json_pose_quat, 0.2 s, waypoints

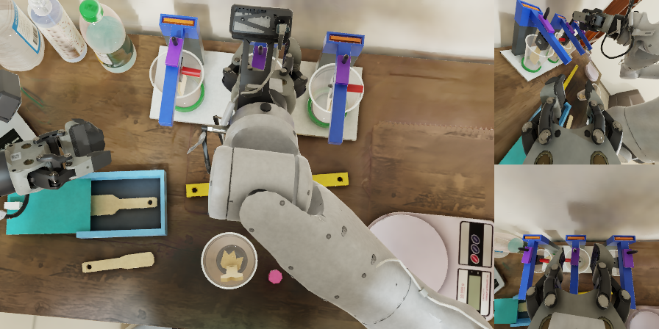R 512 13 217, 82 6 -56, 5 -100 -3, 50. L 353 213 197, 42 -88 -20, -59 -44 68, 34. Camera 227 -1 1007, 16 2 -99, 14 -99 0
{"right": {"position": [0.512, 0.013, 0.217], "rotation": [0.028, -0.884, -0.015, -0.467], "gripper": 0.050}, "left": {"position": [0.353, 0.213, 0.197], "rotation": [0.513, 0.763, -0.137, 0.369], "gripper": 0.034}}

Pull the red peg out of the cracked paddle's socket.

{"right": {"position": [0.515, 0.017, 0.217], "rotation": [0.020, -0.882, -0.015, -0.470]}, "left": {"position": [0.350, 0.220, 0.193], "rotation": [0.520, 0.760, -0.140, 0.363], "gripper": 0.036}}
